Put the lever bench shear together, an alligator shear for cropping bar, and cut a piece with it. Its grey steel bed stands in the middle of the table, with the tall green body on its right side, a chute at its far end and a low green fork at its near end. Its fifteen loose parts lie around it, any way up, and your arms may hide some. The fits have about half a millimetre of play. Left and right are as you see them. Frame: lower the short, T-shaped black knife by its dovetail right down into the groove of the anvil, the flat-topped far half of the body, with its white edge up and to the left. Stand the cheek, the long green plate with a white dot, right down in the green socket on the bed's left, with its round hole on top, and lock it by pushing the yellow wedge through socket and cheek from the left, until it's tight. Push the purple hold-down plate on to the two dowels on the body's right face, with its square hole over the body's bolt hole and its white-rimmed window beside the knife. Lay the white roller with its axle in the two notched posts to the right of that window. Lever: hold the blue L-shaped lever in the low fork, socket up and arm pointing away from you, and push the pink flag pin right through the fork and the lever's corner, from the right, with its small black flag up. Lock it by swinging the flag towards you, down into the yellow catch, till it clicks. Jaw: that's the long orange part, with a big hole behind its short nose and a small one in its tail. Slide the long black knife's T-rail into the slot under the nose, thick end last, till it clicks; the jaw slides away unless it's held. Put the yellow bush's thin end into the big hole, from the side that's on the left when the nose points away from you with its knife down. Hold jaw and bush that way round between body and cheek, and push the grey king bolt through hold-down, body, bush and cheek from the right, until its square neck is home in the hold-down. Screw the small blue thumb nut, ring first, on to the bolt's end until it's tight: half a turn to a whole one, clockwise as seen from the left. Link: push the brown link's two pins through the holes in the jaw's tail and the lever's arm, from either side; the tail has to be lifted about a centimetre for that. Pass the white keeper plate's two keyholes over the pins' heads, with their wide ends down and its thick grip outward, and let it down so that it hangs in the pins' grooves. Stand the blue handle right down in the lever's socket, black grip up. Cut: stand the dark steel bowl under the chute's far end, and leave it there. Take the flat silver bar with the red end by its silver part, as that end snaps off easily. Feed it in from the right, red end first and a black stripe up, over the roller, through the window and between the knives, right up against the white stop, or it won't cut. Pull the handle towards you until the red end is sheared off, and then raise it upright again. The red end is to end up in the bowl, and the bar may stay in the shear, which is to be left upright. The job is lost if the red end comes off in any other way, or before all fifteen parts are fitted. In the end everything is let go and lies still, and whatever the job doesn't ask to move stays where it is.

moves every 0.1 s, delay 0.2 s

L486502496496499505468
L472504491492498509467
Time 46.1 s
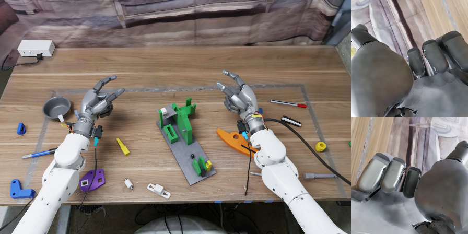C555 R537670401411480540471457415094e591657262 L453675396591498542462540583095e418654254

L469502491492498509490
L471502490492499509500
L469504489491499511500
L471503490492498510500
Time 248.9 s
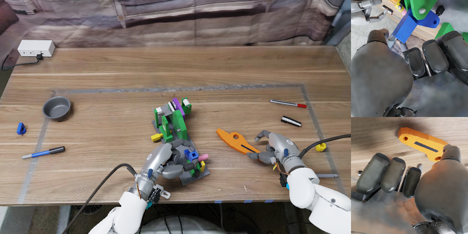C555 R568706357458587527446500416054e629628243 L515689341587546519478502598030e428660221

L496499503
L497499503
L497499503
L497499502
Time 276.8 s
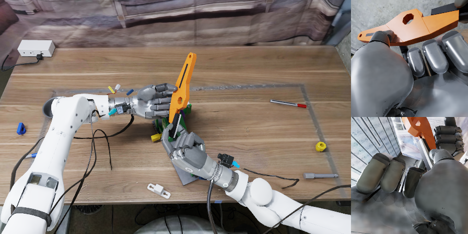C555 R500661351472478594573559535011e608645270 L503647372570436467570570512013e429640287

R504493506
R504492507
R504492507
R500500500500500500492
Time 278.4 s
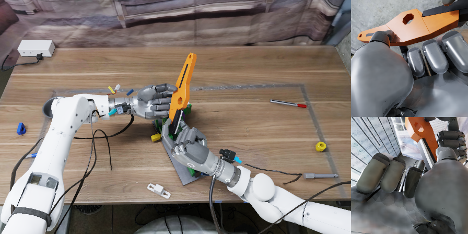C555 R501659352472478593573559536030e609643270 L503647372570436467570570512013e429640287

R501501494
R503503489
R506506478
R508508470
R519510475494503505515
R530511484489505509515
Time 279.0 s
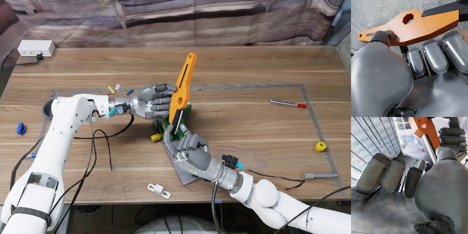C555 R503660347472478593573558536030e611642268 L503647372570436467570570512013e429640287

R523509490491504506507
R521509490491503506500
R529509491488505509500e509497478
R522509491491504506500e507499479
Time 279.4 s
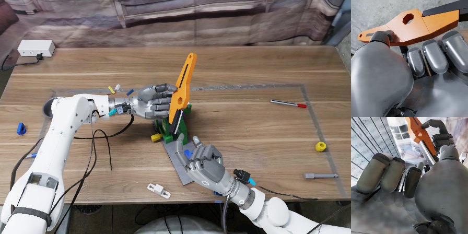C555 R512663342479487597569568525044e616641261 L503647372570436467570570512013e429640287

R522508491491504507500 Le494497500
R530508494489505510500 Le494497500
R522507494491504506500 L500504500
R519508492491503506500
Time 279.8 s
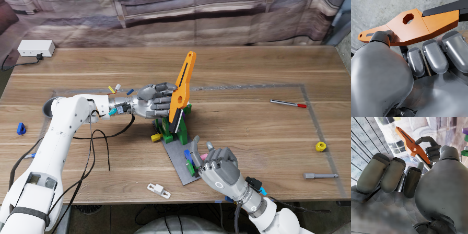C555 R523666340486499599563577509044e619640255 L503646372569436467571570512013e429640287

R528509494488505509500e509492481 L500497500
R521508494492504506500e506495481 L500498500
R521506494492504507500
R530508497488505509500
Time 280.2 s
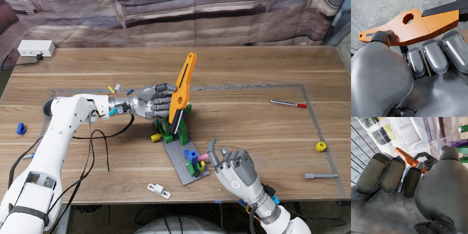C555 R534669339492513599555583494044e623636250 L503647372569436467570570512013e428639287

R522506496492504506500
R519505495492503507500e507491487
R528509497488505509500e509486485
R522505497492504506500
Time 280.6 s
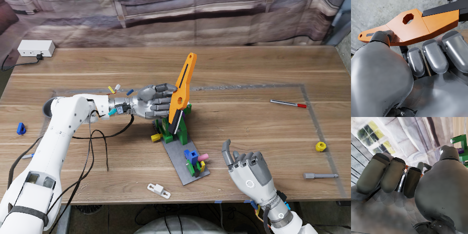C555 R543672339496525597546586480044e626632247 L503647372570436467570570512013e428639287

R520504497492504507500
R529508499489505509500
R521505499492503506500
R518503499492503506500
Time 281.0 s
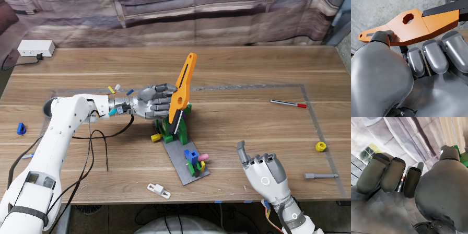C555 R554675339499539592535586463044e630627243 L503647372570436467570570512013e428639287

R527507500489505509500e509478495
R521504500493504506500e506484494 Le495497500
R520502501493503506500 Le495497500
R528508502488505509500 L500503499
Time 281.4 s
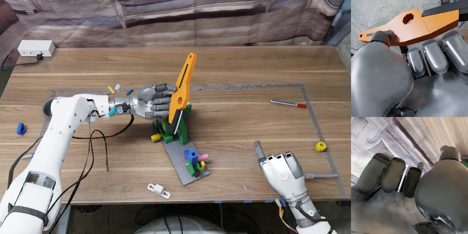C555 R564678340500552586524583450044e633618243 L503646372569436467571570512013e428639287

R520503502492503506500
R518501503493503506500
R529507504489505508500
R528506504491505506500
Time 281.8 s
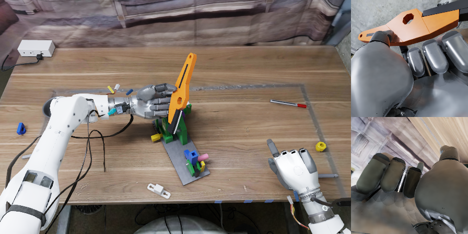C555 R573680341500561579514578439044e635611243 L502647372570437467570571512013e427639287

R534506506489506508500e501480482 L500502501502496506490
R539507508487507510500e501486470 L501504502505491511490
R533505507490506508500e500494469 L499501500504494507490
R537504508490506507500 L499500499502494506490
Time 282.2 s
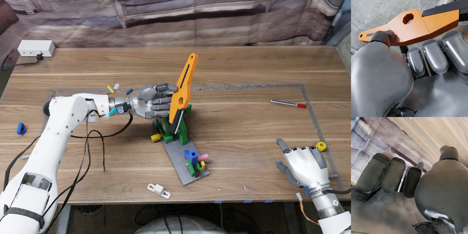C555 R581684342497572570503570428044e636606237 L503648372575441469565574516013e426640285

R537506509489506508500 L500503502502491510490
R528503507493505505500e497505478 L499501499502494507490
R527503508492504505500e496508481 L499500499501494508490
R531506510489505509500 L500503502500492511490
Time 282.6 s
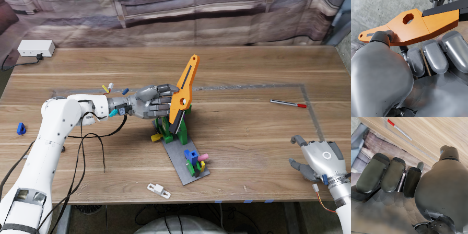C555 R593687345493581558490557418044e636604227 L503649373584452476553581525013e423644279

R528501510493505505500 L501499500500494507490
R528501511493505505500 L501499500499494507490
R531507510489506508500e499507499 L501502501497493511490e499502496
R529504510493505505500e498509498 L501498500498495507490e494498499
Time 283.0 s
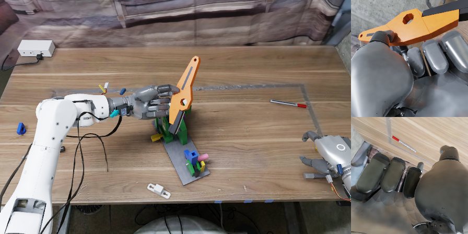C555 R602689348490587548482546413044e636606223 L503650374591462484541587528013e424647275

R527502512494505506500 L500502501498496509490
R530507512489505508500 L501505502496494512490
R528505510492504505500 L502497501497496508490
R528502512493504505500e499509509 L501493503497497507490e503495510
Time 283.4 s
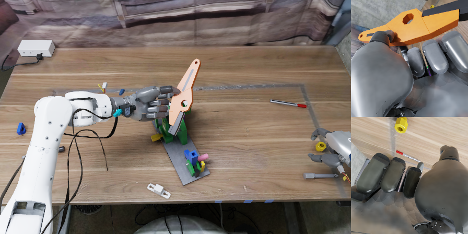C555 R611692351483591537472531409044e635608224 L503653374596474493527593526013e424648274

R527507510491505507500e499511512 L500498504496496509490e495489512
R528504513492505506500 L499503505496496510490
R520507511494503504500 L500504503496498508490
R515509508495503503500e498511511 L502500502497499506490e491489509
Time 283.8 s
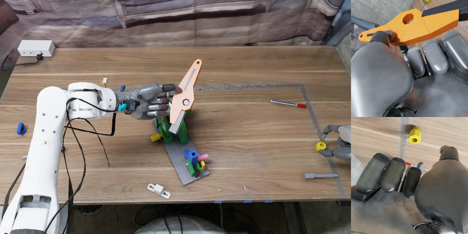C555 R621695356476594525464515408044e635610229 L504652374599486501513597521013e427647278

R512512504495502502500e496517506 L501500502498499505490e485487507
R508508505497502502500 L499503502499499505490
R507504506499502502500 L501502500499499504490
R507506503498501502500 L501500501499499503490e486488504
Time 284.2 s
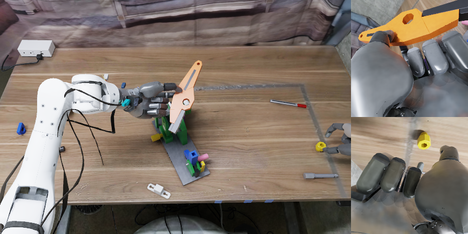C555 R627698360472594518460505409044e635613234 L504653375600496504503599516013e425643281

R507507502497501501500e496514503 L500500501499500503490e482485505
R507506503497501501500e495517501 L499502501499500504490
R506504505498502502500 L501501500499500503490
R505501505 Le491491503
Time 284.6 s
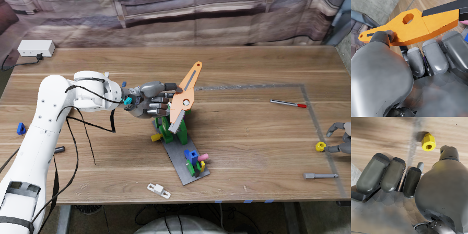C555 R629700361470594515459501409044e634616236 L504654375600500505499599514013e420640282

R502502501 Le491492502
R501502499
R501501499
R501501499
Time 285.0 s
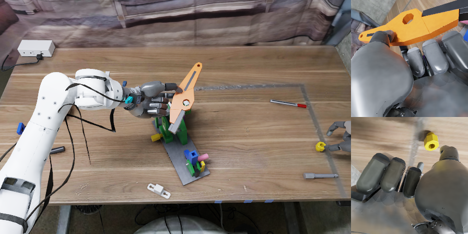C555 R630701362469594514458500409044e633618238 L504654375600502505497599513013e418637283

hold
hold
hold
hold
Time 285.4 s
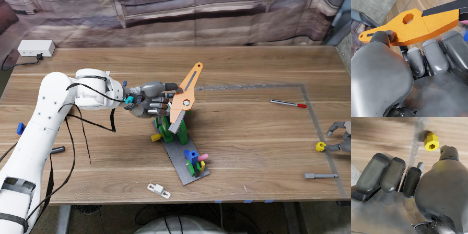C555 R631701362469594514458500409044e633618238 L504654375600502505497599513013e418637283

hold
R499504500500493500500
R499507501500486500500
R502508503500484500500
R503508504500485500500e490520536
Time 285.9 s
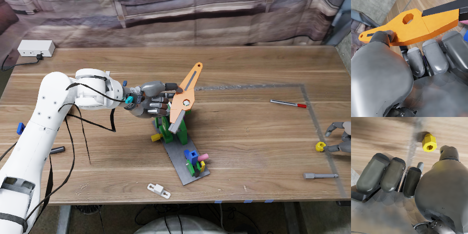C555 R629702362468594512464500407044e633619240 L504654375600502505497599513013e418637283

R501510505501490500500e490519528
R500508507501496501500
R500507505
R499508502500498500500
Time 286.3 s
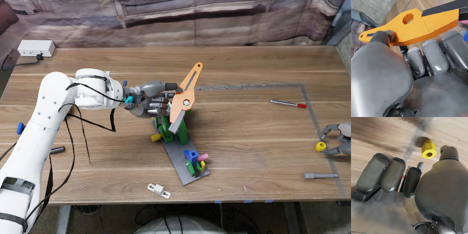C555 R629706362466594506482499402044e630625251 L504654375600502505497599513013e418637283

R498507501
R498505503
R498506502
R497506501
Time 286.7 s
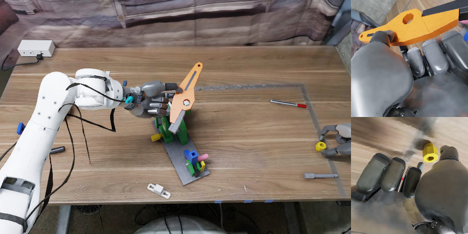C555 R629709363466594505484499401044e628627255 L504654375600502505497599513013e418637283

R498504501501500500460
R499501501501500500460
R500501500500500500478
R499501500500500500478
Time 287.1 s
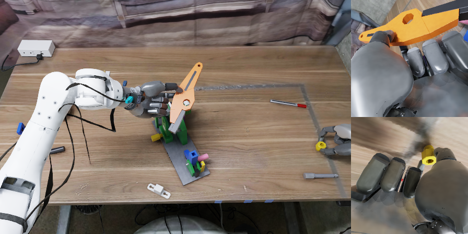C555 R629710363466594506484500401024e627628256 L504654375600502505497599513013e418637283

R499501500500499500478
hold
hold
hold
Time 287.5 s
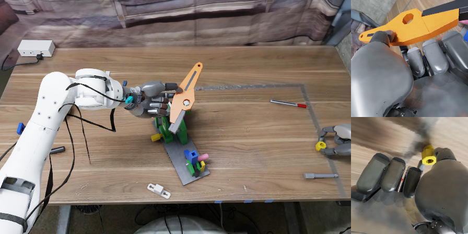C555 R629710363466594505485500401024e627628256 L504654375600502505497599513013e418637283

hold
R493479500500498500490
R486458500500496499490
R473451502502492498490
R461459500503489497490
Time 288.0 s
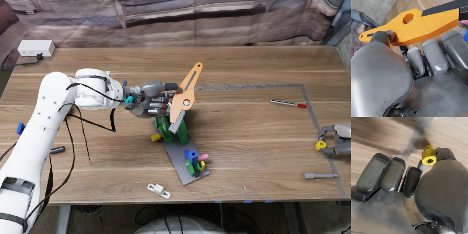C555 R627705363466594505486500401024e629625254 L504654375600502505497599513013e418637283

R455465498502487497490
R455464499503487497490e502497491
R455464501503487497490e499505494
R455462503504487498490
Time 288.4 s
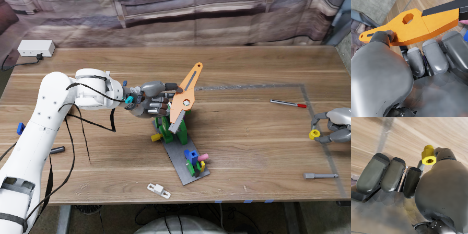C555 R615691363469595503498503400024e633616249 L504654375600502505497599513013e418637283

R455460505504487498490
R453463503504487497490e499503507
R452465503504486497490e497508510
R451464505504486498490
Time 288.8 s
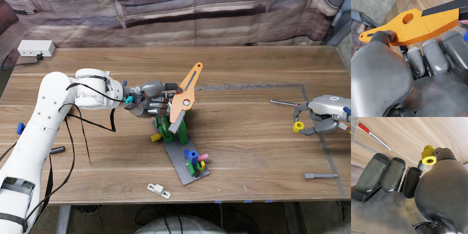C555 R595676362473596501518506402024e633616249 L504654375600502505497599513013e418637283

R458468505504488498490
R464476503503489497490e496506515
R467480502502490498490e494511516
R478485503503494500490
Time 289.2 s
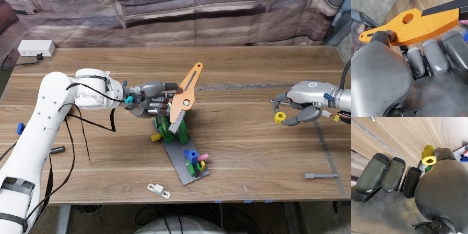C555 R579665362475597501534509406024e633616253 L504654375600502505497599513013e418637283

R479485503503494499490
R472485501502492498490
R465480501502490498490
R478487501502494499490e494506514
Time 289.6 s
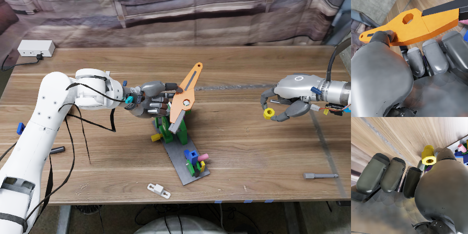C555 R567660362478598500545510411024e630619258 L504654375600502505497599513013e418637283

R478488502502494499490e493507515
R472486501502492498490
R465481502503489498490
R478487501502493499490
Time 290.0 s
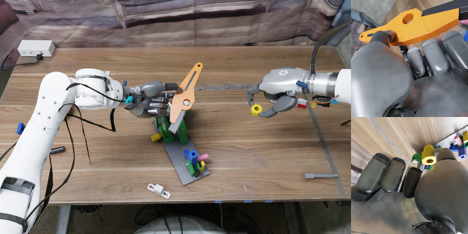C555 R559656362480598500552511415024e628621264 L504654375600502505497599513013e418637283

R478489502502494499490
R472488502502492498490
R464485501503489498490
R478489501502493498490
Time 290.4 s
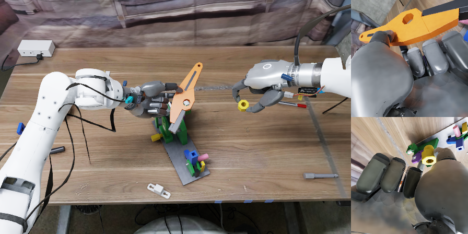C555 R547650362482598500562512423024e625622272 L504654375600502505497599513013e418637283

R479491502502494498490
R472490502502492498490
R464488501503489498490
R479492502502494498490
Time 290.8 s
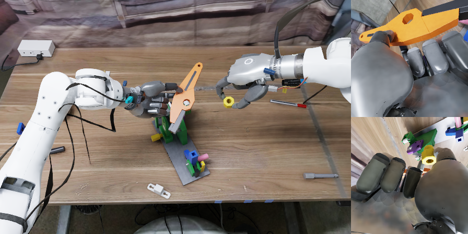C555 R538647362485599501569512429024e620623279 L504654375600502505497599513013e418637283

R479493502502494498490
R473493502502492498490
R468491501502490498490
R479494502502493498490e491489518
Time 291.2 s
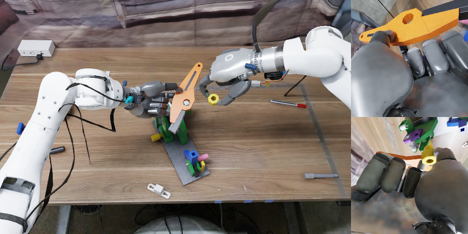C555 R527644362487599502577512437024e614623288 L504654375600502505497599513013e418637283

R484499503501495499490e494490513
R487505504501496498490
R487506503501496499490
R490503503501497500490
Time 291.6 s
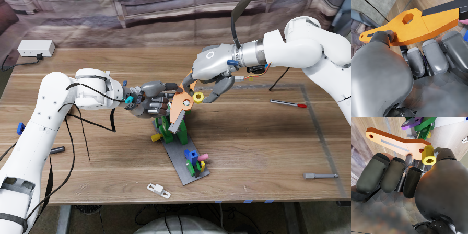C555 R516643362489599503584511447024e608620296 L504654375600502505497599513013e418637283

R493502503501498499490
R493502502501498499490
R494502502500497499490
R494502502e497494506
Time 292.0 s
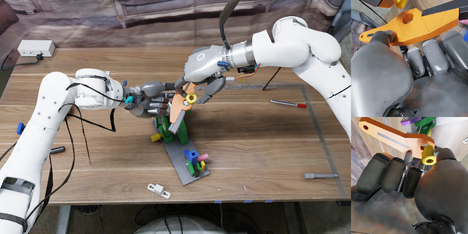C555 R511644362489599504586511450024e604620298 L504654375600502505497599513013e418637283

R494502503501498500490e498495505
R497502502
hold
hold
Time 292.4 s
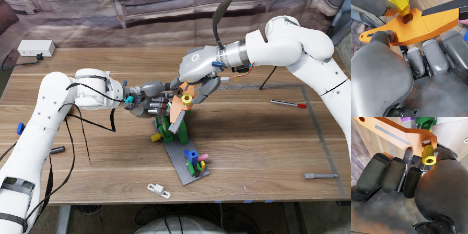C555 R509646363490599504587511453024e603619300 L504654375600502505497599513013e418637283

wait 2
R500501503498499502490
R499503505497499503490
R500502504498500502490
hold
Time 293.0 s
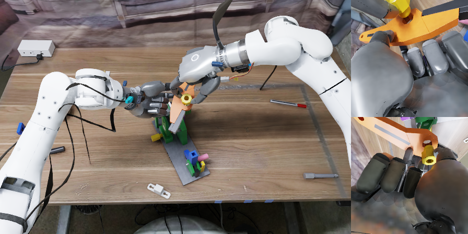C555 R509646364488599503588512454024e602619301 L504654375600502505497599513013e418637283

hold
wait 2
R500502501
R501504501
R501505501
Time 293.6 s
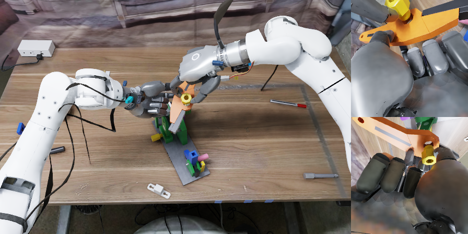C555 R508646364487599502588512454024e601619301 L504654375600502505497599513013e418637283

R500506501
R500507501
R500508501
R501509501
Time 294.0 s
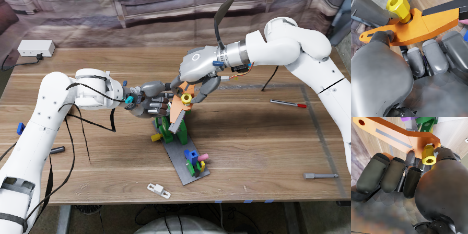C555 R509648365487599502588513454024e601619301 L504654375600502505497599513013e418637283

R501511502
R500500500500500500490
R500500500 L502498499
L502498499
